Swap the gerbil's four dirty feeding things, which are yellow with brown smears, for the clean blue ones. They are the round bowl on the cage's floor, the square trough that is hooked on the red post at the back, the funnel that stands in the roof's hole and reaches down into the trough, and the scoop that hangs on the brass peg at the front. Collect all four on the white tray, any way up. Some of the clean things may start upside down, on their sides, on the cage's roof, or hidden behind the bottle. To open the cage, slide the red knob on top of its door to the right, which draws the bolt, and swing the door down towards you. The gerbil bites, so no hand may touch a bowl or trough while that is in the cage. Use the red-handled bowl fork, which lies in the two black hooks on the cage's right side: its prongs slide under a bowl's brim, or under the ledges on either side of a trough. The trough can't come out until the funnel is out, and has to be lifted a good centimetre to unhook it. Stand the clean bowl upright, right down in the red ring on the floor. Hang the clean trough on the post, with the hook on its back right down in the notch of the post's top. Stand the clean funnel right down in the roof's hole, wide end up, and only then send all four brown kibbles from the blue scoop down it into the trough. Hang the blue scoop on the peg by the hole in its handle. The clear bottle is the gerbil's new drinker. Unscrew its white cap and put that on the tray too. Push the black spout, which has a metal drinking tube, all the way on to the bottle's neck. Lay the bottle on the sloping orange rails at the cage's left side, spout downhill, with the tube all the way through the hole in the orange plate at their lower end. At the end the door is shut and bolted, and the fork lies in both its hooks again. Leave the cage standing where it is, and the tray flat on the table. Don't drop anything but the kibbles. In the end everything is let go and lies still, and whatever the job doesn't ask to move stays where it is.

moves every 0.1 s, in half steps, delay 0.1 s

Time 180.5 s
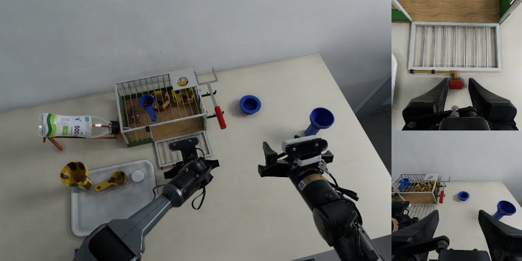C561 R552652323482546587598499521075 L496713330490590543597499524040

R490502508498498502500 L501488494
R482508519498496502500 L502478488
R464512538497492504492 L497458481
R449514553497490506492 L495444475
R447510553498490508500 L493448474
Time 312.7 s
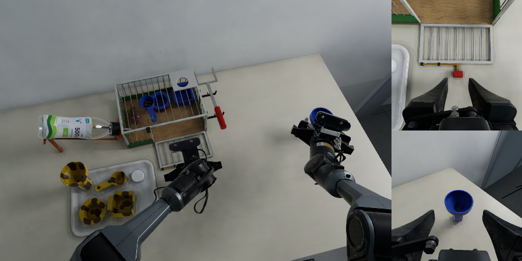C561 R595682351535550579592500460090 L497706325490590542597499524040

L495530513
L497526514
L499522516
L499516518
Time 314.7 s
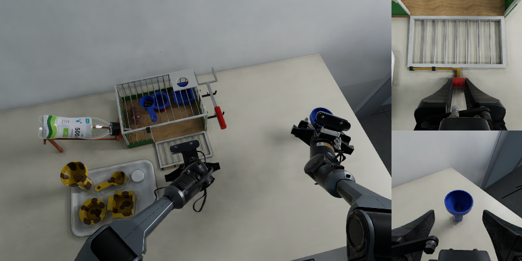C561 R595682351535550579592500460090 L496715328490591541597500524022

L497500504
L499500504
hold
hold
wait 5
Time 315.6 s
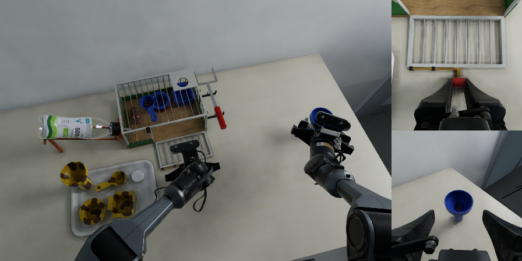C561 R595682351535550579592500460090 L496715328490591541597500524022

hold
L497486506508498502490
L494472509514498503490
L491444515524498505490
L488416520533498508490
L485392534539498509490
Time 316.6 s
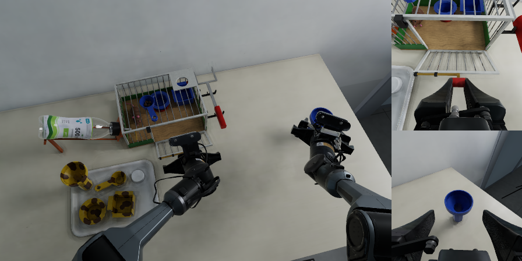C561 R595682351535550579592500460090 L494698336484576563597500525022

L479430579539502509490
L483452578535502509490
L493468570529502508490
L500480545521502506490
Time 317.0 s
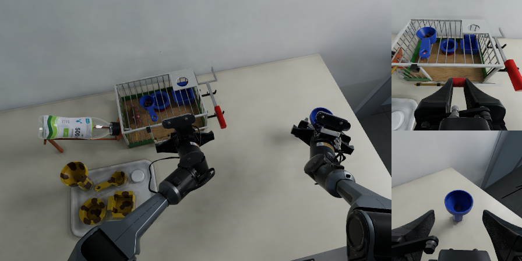C561 R595682351535550579592500460090 L489688352480560578597500525022

L504488533518502503490
L505492527516502503490
L509492518512502502490
L508494512508502502490
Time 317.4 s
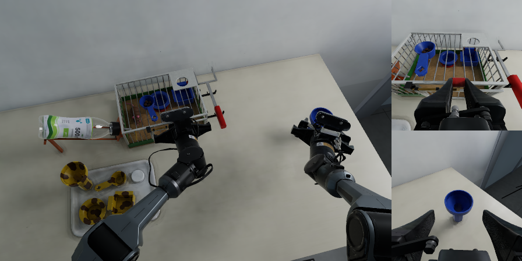C561 R595682351535550579592500460090 L487687360479551583597500525022

L510496502
L510496500
L510496500
L508496500
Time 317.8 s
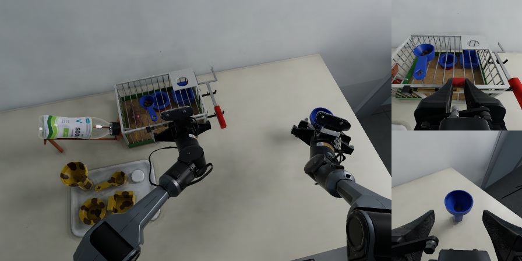C561 R595682351535550579592500460090 L487687361478550584597500525022

L504494499
L496496497
L489496496502502498490
L491496496
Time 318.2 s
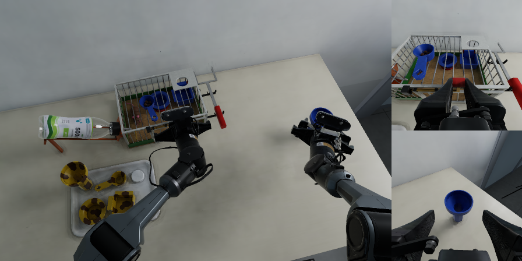C561 R595682351535550579592500460090 L487687361478549584597500525022

L489496496
L487496493
L483498493
L487498493
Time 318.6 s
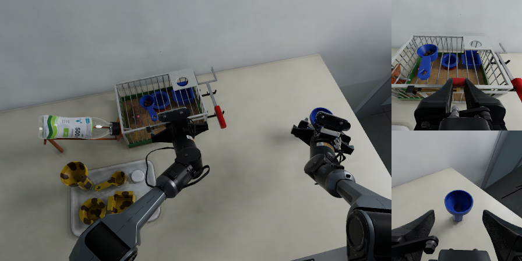C561 R595682351535550579592500460090 L484687360478549585597500525022

L489498494500500500490
L491498494
L491498494
L491498494
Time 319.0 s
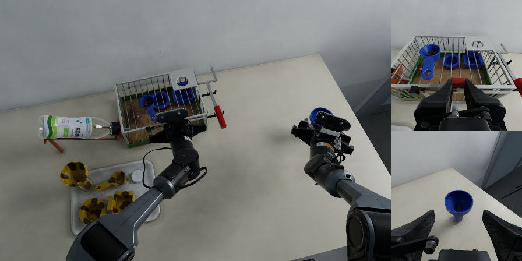C561 R595682351535550579592500460090 L483687360479548585597499525022

L493498495
L493498495
L493498495498498502519
L493498495498498502519
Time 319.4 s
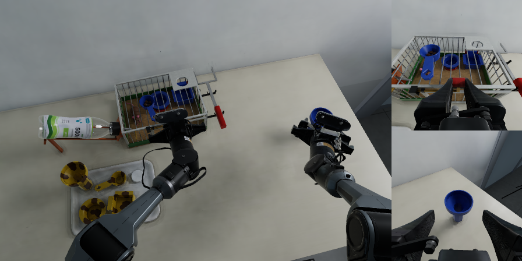C561 R595682351535550579592500460090 L483687360479548585597499524025

L493498495498498502513
L504496491
L512494488
L512494490
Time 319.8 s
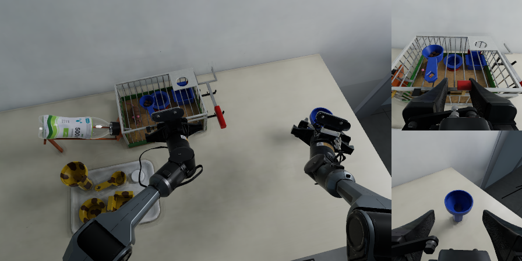C561 R595682351535550579592500460090 L481687361479549585597499525040

L507498493
L505500495
hold
hold
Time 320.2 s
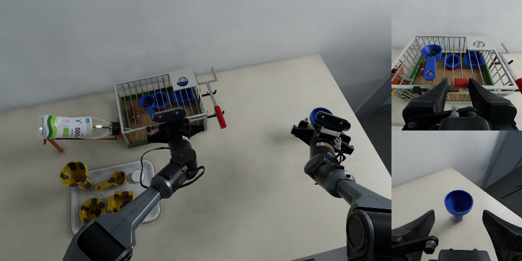C561 R595682351535550579592500460090 L482687360479549585597499524040

hold
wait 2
R501502504 L502494490
R502504509 L506488481
R508510520 L502474458498500500500
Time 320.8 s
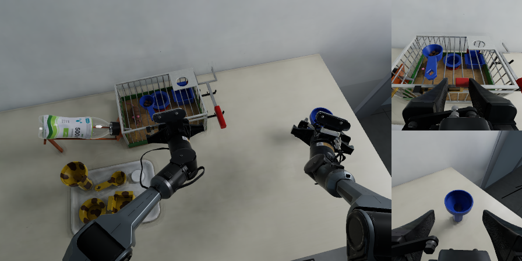C561 R595682351535550579592499460090 L482686359479549584597500525040

R513514527 L499460441
R512510523 L499466451498500500500
R512510523 L473468470494500499500
R511510527 L444474483488502500500
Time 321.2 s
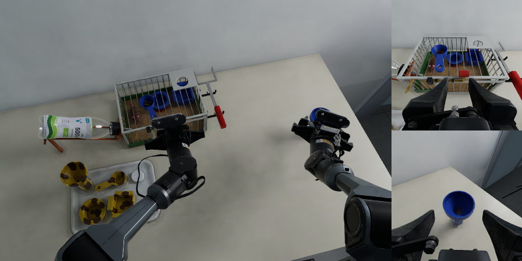C561 R597685354535551579592499460090 L482680351479551584597501524040

R513512529 L425476488484502501500
R513512529 L416474490486502499500
R513510527 L419474487486504497500
R514510525 L422476483486506497500
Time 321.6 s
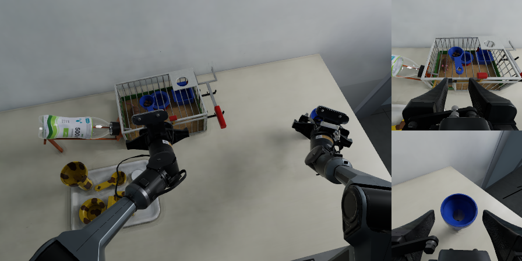C561 R599687359535551579592499460090 L469675347478557579597504525040

R509506518 L453484489492506498500
R506504511 L454484485493506497500
R504500509 L447482480493506497500
R504500509 L438478474491508496500
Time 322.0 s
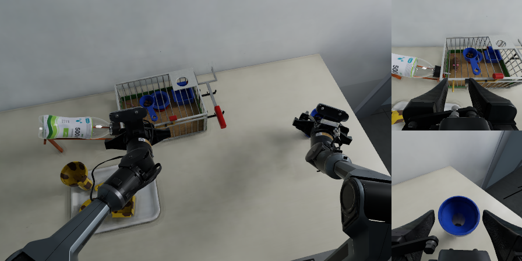C561 R600689361535551579592499460090 L459671344479562576597504523040

R503498507 L452482485494506497500
R501498504 L453482481497506495500
L450482472497506493500
L442478464497508493500
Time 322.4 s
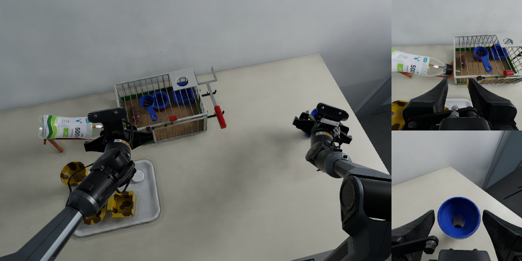C561 R600689362535551579592499460090 L449667339482566573598504521040

L457482478499506496500
L458482476501506496500
L453482469503506494500
L445478459503508494500
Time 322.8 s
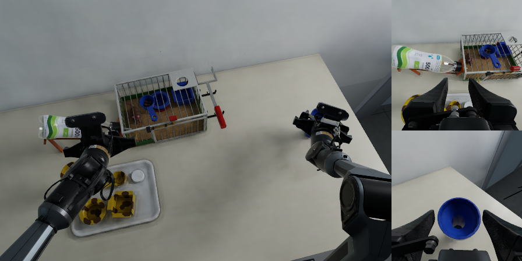C561 R600689362535550579592500460090 L440664333485568572598502518040

L460482474503506494500
R500500500500500500467 L463480471505506495500
R500500500500500500467 L458480463507506495500
R500500500500500500482 L450478454509506496500
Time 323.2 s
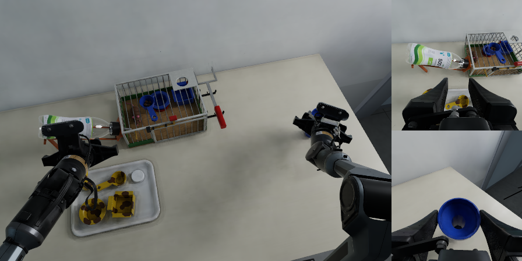C561 R600689362535550579592500460074 L432661326488568573599500516040

R500500500500500500487 L465482471509504498500
R500500500500500500487 L467482469511504498500
R500500500500500500487 L461482460513502498500
L451478448515502499500
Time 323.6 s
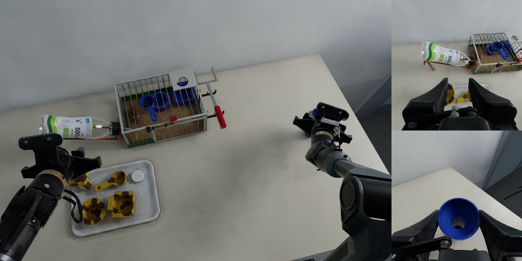C561 R600689362535550579592500460071 L424658318489565575599499514040

L468484467511502498500
L470484466513502498500
L464484456516500501500
L455482447520498502500
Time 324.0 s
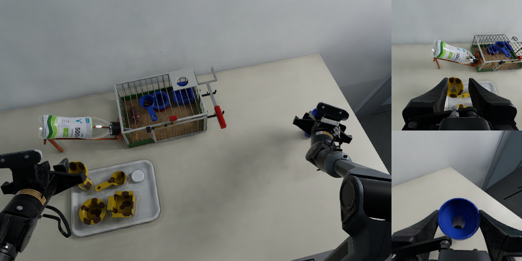C561 R600689362535550579592500460071 L418656309490562578599498514040

L468484463516498501500
L473486468516498503500
L473488470516498503500
L473490470516496503500
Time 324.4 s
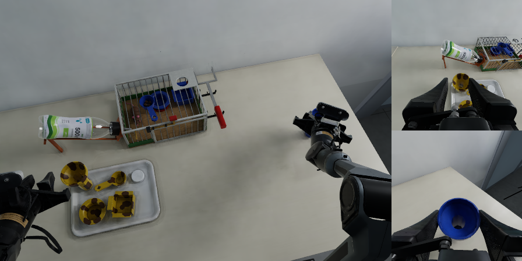C561 R600689362535550579592500460071 L412654301488556582599499515040

L476490475513496505500
L481488480514496503500
L483488484512498502500
L489490496510500502500
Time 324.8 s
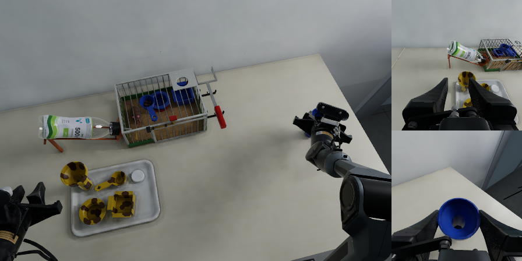C561 R600689362535550579592500460071 L408654295485551584599500517040

L490492498508498502500
L491492496508496502500
L487492493510496502500
L487490493510496502500
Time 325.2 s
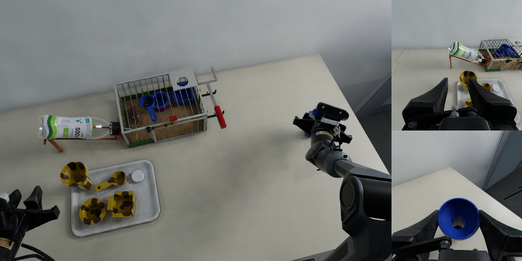C561 R600689362535550579592500460071 L407654293484550585598501517040

L487490493510496502500
L490490498508498502500
L493492503506498499500
L495492507506498499500
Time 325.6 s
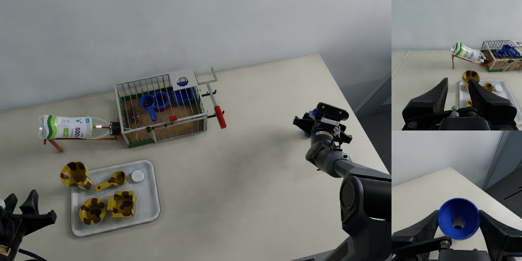C561 R600689362535550579592500460071 L406654291483548586598502519040

L497492507506498499500
L497492507506498501500
L497492507
L497492506
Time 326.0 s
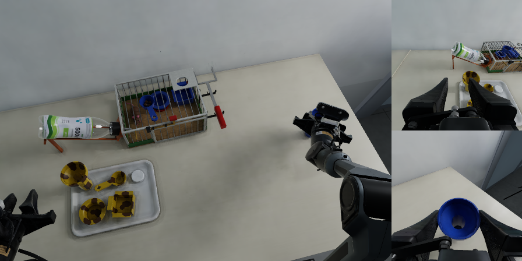C561 R600689362535550579592500460071 L405653291482547587598501519040

L499496504
hold
hold
hold
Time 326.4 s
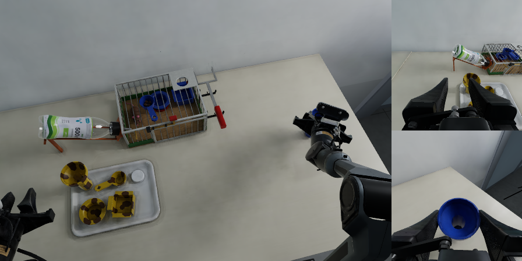C561 R600689362535550579592500460071 L405652292482545587598501520040

hold
R500488500
R500476500
R484452511499496504490
